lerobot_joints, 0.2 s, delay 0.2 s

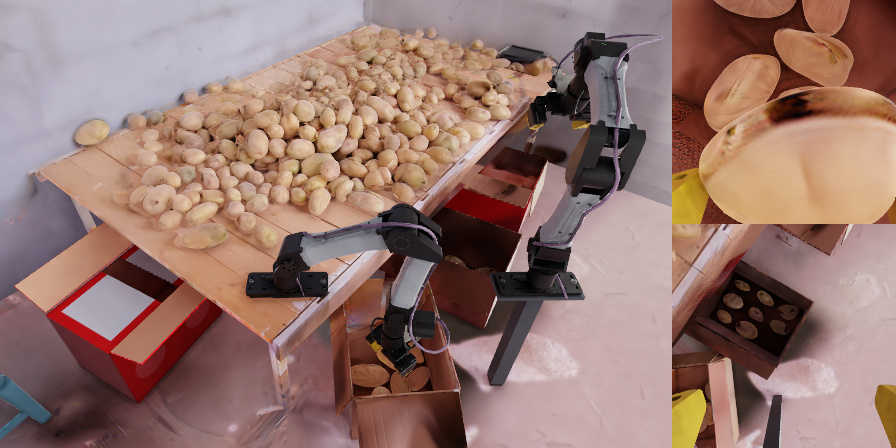R joints -14 77 97 -84 -5 -12, 269 -360 750, 44 -2 -90, -1 -100 2, 94. L joints -99 156 55 11 0 -48, -42 43 191, 0 1 -100, -78 -63 0, 88. Camera -747 198 1325, 75 -1 -66, -1 -100 0
{"right_j1.pos": -13.6, "right_j2.pos": 77.1, "right_j3.pos": 96.7, "right_j4.pos": -84.0, "right_j5.pos": -4.9, "right_j6.pos": -12.2, "right_grip.pos": 100, "left_j1.pos": -98.9, "left_j2.pos": 155.7, "left_j3.pos": 54.5, "left_j4.pos": 10.6, "left_j5.pos": 0.1, "left_j6.pos": -47.8, "left_grip.pos": 93}

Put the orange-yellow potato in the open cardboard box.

{"right_j1.pos": -13.6, "right_j2.pos": 77.1, "right_j3.pos": 96.7, "right_j4.pos": -84.0, "right_j5.pos": -4.9, "right_j6.pos": -12.2, "right_grip.pos": 100, "left_j1.pos": -99.0, "left_j2.pos": 155.2, "left_j3.pos": 54.6, "left_j4.pos": 10.3, "left_j5.pos": -0.1, "left_j6.pos": -47.7, "left_grip.pos": 54}
